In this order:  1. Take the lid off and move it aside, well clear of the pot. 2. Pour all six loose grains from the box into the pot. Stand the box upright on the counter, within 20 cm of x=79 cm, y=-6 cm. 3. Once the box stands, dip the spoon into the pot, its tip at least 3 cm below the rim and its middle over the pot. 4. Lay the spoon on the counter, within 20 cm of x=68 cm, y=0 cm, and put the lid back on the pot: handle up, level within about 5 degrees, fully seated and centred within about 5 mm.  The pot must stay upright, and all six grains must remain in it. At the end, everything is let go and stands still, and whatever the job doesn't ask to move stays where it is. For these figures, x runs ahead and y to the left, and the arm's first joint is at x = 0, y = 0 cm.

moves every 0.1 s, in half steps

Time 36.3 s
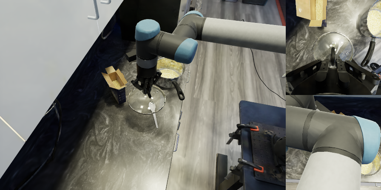C552 R505664390501600500586499550012

R573478632
R571486633
R571488633
R568492633
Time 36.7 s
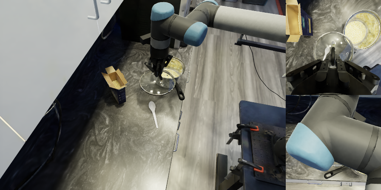C552 R518663414501600500586499550012

R567492634
R556496622
R547498608
R533502581
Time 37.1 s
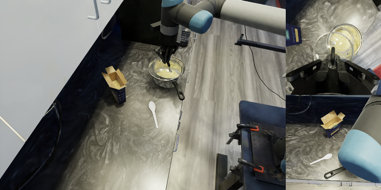C552 R528663434501600500586500550012

R525500565
R512500535
R504496517
R501496504
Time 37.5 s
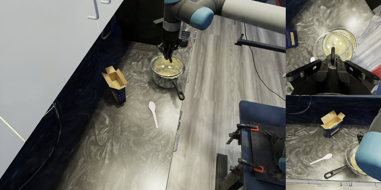C552 R530664440500600500587500550012

R499496503
R499496503
R499496503
hold
R509510520
R518526536
R521542541
R517550532
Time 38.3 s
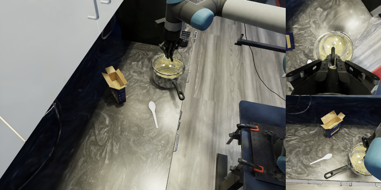C552 R533668446500600501587500550012

R508548516
R504542507
R502530499
R502522499
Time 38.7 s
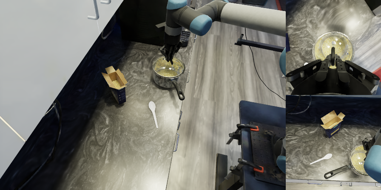C552 R533674448500600501587500550012

R502514499
R502512499
R502510499
R502510499
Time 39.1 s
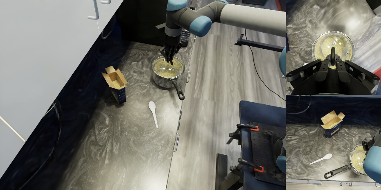C552 R533675448500600501587500550012

R502508499
R502508499
R500506500
R500506500
R502504499
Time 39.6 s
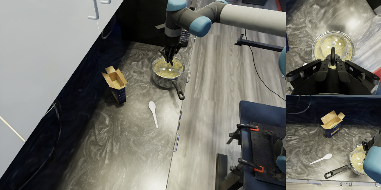C552 R533675448500600501587500550012

R502504499
R502504499
R502504499
R502504499
R502504499
R502504499
R502504499
R502504499
R502504499
R502504499499500498524
R502504499499500498524
R502504499499500498524
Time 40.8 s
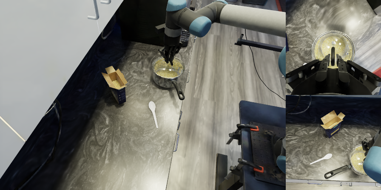C552 R534676448500600500587500550026

R500502500500500500516
R500480500500500500505
R500460500
R500436500
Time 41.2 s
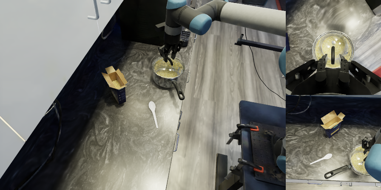C552 R534672447501600500587500550036

R500426500
R500432500
R500442500
R498464501
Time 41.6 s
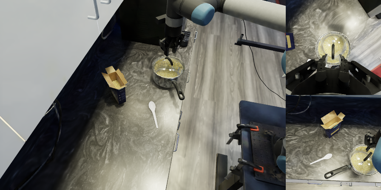C552 R534663447501600500587500550036

R498478501
R500488500
R500490500
R500490500
R500490500
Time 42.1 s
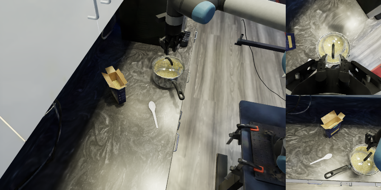C552 R534662447500600500587500550036

R500492500
R500496500
hold
hold
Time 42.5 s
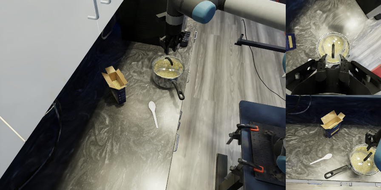C552 R534661447500600500587500550036

hold
hold
hold
hold
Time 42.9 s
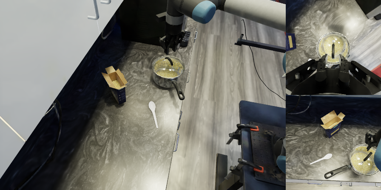C552 R534661447500600500587500550036

hold
hold
hold
hold
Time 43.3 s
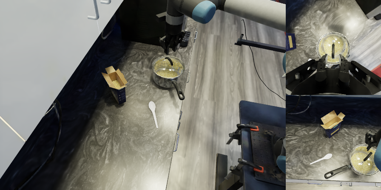C552 R534661447500600500587500550036

hold
hold
hold
hold
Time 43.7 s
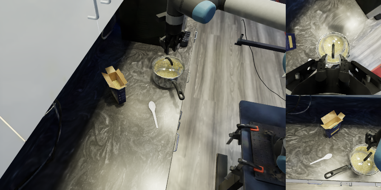C552 R534661447500600500587500550036

done
